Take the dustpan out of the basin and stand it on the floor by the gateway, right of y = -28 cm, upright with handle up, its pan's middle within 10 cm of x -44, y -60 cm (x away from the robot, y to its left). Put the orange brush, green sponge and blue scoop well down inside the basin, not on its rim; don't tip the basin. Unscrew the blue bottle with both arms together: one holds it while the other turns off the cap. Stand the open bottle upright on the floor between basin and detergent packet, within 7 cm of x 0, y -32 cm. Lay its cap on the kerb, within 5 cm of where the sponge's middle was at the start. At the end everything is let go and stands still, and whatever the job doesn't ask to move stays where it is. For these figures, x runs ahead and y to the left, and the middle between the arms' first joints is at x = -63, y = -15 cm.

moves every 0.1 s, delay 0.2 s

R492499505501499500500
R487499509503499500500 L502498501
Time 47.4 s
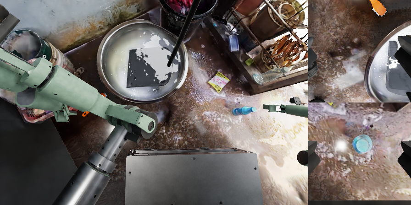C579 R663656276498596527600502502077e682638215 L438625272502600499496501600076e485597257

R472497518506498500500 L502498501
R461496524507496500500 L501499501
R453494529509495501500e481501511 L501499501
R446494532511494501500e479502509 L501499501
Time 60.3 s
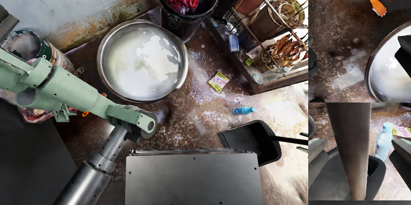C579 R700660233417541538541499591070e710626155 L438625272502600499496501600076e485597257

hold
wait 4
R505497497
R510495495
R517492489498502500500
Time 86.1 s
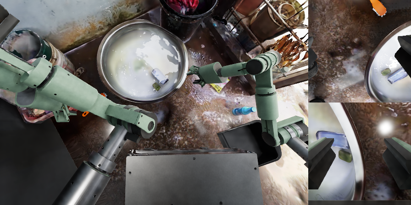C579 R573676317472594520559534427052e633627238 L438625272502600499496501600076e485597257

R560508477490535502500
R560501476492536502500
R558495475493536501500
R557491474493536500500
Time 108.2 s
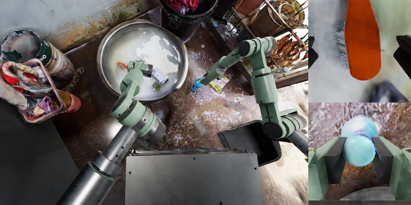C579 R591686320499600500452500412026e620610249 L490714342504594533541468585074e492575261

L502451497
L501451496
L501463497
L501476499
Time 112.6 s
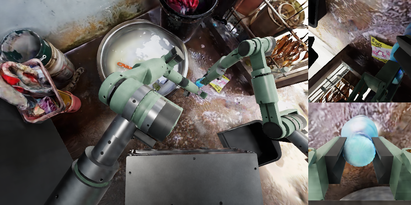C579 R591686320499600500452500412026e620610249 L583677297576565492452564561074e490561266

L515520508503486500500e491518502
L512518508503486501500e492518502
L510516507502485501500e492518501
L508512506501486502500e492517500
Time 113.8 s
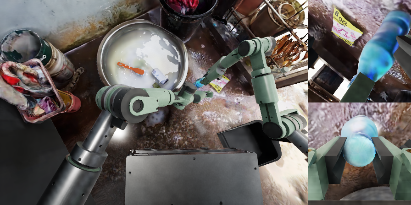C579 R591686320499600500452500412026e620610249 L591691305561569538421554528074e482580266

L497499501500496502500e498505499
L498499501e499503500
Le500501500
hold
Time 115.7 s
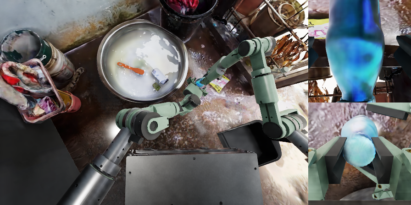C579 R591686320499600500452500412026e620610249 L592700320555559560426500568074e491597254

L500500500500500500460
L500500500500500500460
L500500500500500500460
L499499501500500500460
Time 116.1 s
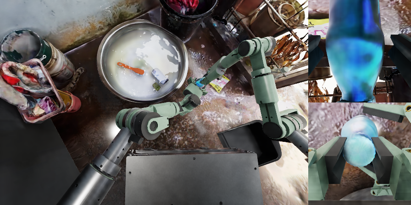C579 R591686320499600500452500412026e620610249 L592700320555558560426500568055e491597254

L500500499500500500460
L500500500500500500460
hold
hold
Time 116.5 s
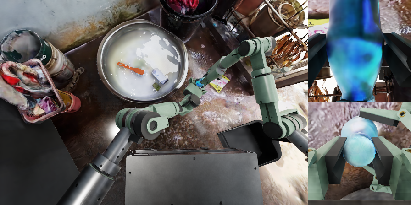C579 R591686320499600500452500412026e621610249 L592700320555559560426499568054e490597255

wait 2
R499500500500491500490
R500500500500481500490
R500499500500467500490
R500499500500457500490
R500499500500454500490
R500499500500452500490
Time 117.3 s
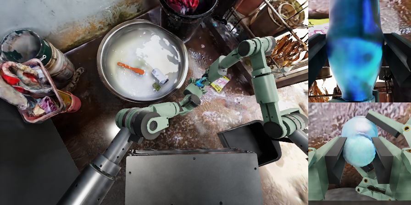C579 R591686320499600500498500400026e622611250 L592700320555559560426500567054e490597255

R500499500500451500490
R500499500500452500490
R500498500500452500490
R501498499500452500490
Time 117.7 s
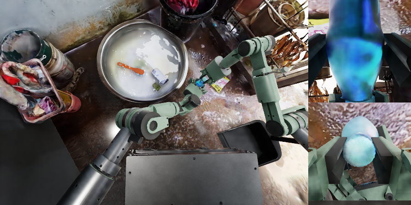C579 R591686320499600500567500426026e625611251 L592700320554559560426500567054e490597255

R501499500500451500490
R500499500500451500490
R500499500500451499490
R501499500500452499490
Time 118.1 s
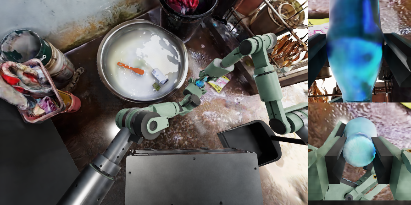C579 R591685320499600500600501492026e628610253 L592700320554559560426500567054e490597255

R501499501500452500490
R500499500500451500490
R500499500500451500490
R500498500500452500490
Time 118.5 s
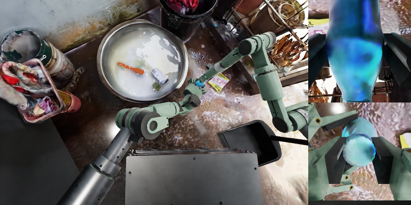C579 R591684320500600500577500563026e631610255 L592700320554559560426500567054e490597255

R500498500500452500490
R501499500500451500490
R501499500500452500490
R500499500500452500490e500499501
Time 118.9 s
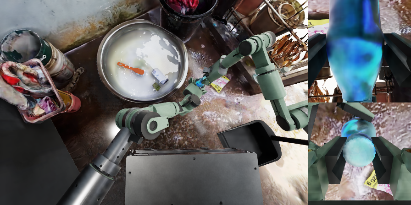C579 R591685320500600501512499599026e634609256 L592700320555559560426499568054e490597255

R500489500499458500490e498497502
R500481500499465500490
R500481500500480500490
R500484500500494500490
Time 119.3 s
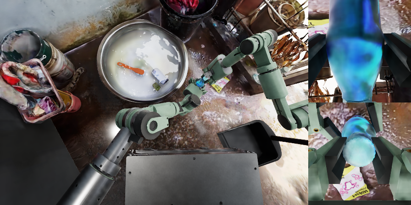C579 R591680319499600500449500586026e635608257 L592700320555559560426499568054e490597255

R500491500
R501498500
hold
hold
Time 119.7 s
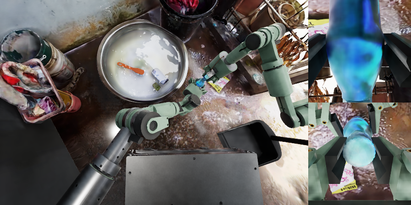C579 R591676320499600500444499583026e635606258 L592700320555559560426499568054e490597255

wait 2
R507498504502500500490 L500500500500500500522
R513496509503501500490 L500500500500500500522
R528496515504502500490 L500500500500500500521
R539495520506502499490 L500500500500500500509
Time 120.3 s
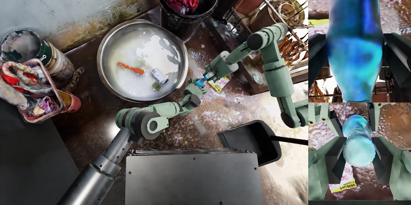C579 R593675321499600502445498583026e639607258 L592700320555559560426499568067e490597255

R551496522506502498490
R557496523505502497490
R560498523504501495490e526502499
R560499522504501495490e523501499
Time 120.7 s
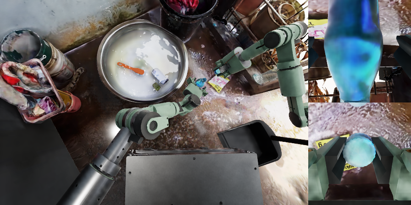C579 R613673330502599510446493584026e649609259 L592700320555559560426499568074e490597255

R560501520503501495490
R561502520503500494490
R560504520502500494490 L496496496
R560507519502500494490 L492491492
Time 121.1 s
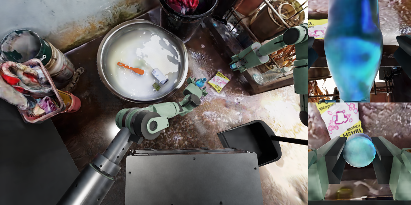C579 R637673340509598516445492583026e660608259 L592700320555559560426499568074e490596256

R557513519502500494490 L487485488e489479516
R555518519502500494490 L484479486e489472519
R545523516501500496490 L484475486
R537527514501500497490 L485474488
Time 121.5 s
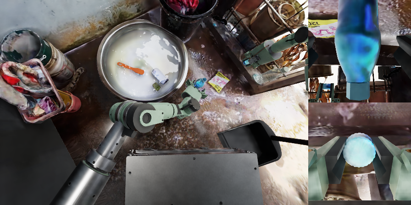C579 R661679348518597518444495583026e668606260 L588695314555559559426501568074e485591260

R523524511 L486473488
R513521507 L486472488e496468512
R507516505 L490477491e503470508
R504512503 L494482495
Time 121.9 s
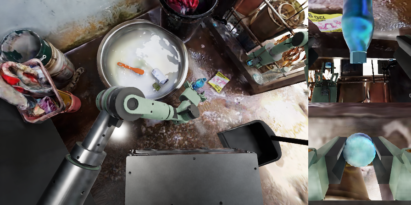C579 R673690353521596519444496583026e669604261 L581684308555559559426501567074e481581266

R502506502 L497491497
Re496503499 L498498500
hold
hold
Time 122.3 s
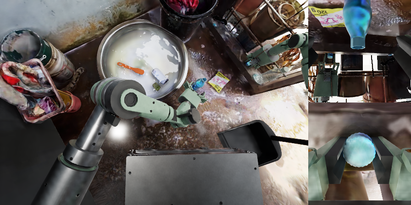C579 R674692354521596519444496583026e668603262 L580680306555559560427500568074e481574268

hold
hold
hold
hold
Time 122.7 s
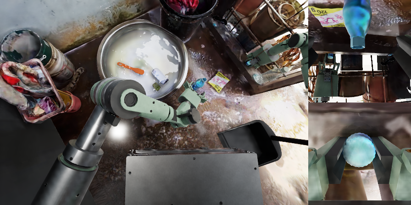C579 R674692354521596519444495583026e667603262 L580680306555559560427500568074e481574268

R500500500500500499521
R500500500500500500521
R499500500500500500520
R500500500500500500508
hold
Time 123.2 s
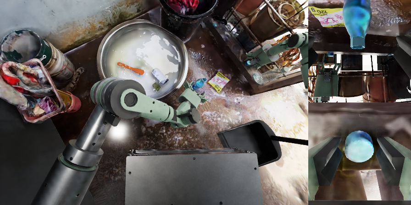C579 R674693354521596519444496583045e667603262 L580680306555559560426500568074e481574268

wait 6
R497491498
R495482496
R489471491
R483463486
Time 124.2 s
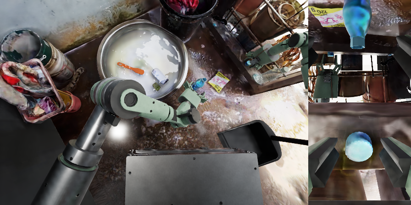C579 R673689353521596519443496582045e667604261 L580680306555559560426500568074e481574268

R478462483
R476464482
R480474485
R485482489
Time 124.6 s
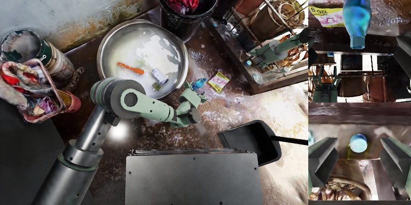C579 R664673347521596519444496583045e669607259 L580680306555559560426500568074e481574268

R492492494e494505497
R498498499e495504498
hold
hold
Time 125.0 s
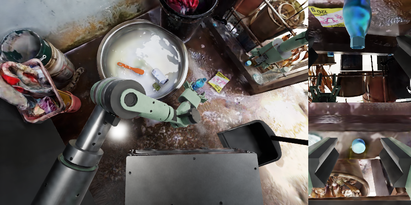C579 R660668344521596519444495583045e668608258 L580680306555559560426500568074e481574268

hold
hold
hold
hold
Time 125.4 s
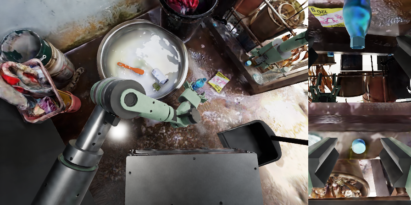C579 R660668344521596519444495583045e668608258 L580680306555559560426500568074e481574268

hold
hold
hold
hold
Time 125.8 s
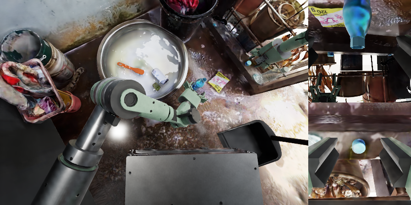C579 R660668344521596519444495583045e668608258 L580680306555559560426500568074e481574268

hold
hold
hold
hold
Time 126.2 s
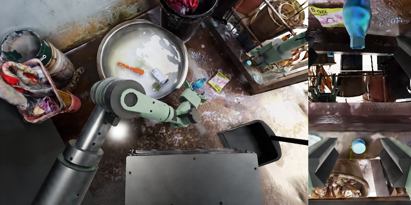C579 R660668344521596519444495583045e668608258 L580680306555559560426500568074e481574268

done
